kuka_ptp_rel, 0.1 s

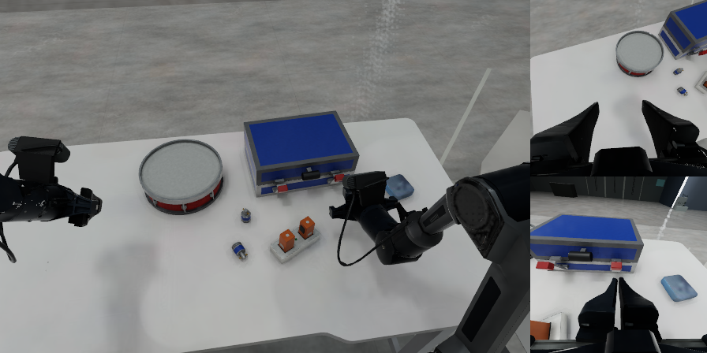R joints 12 105 -24 8 -51 -4, 383 -240 75, 90 10 -43, 11 -99 1, 0. L joints 5 67 -47 -18 41 30, 300 293 206, 57 -13 -81, -22 -98 0, 69. Camera -107 13 723, 65 -8 -76, -10 -99 2

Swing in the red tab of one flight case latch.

R: PTP_REL {A1 0.35, A2 0.82, A3 -0.71, A4 0.38, A5 -0.44, A6 -0.05}
L: GRIP(70.0)
